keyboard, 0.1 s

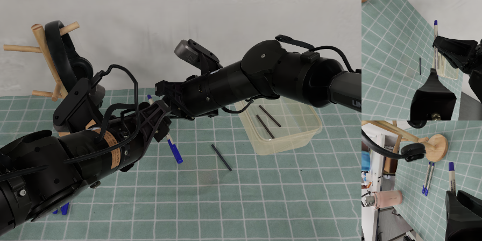R -53 434 345, -77 62 17, 64 73 24, 8. L -60 382 266, 33 67 67, 71 -64 29, 50. Camera 641, -3 80 60, 100 4 0

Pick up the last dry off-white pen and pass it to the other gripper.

R> r1 x8
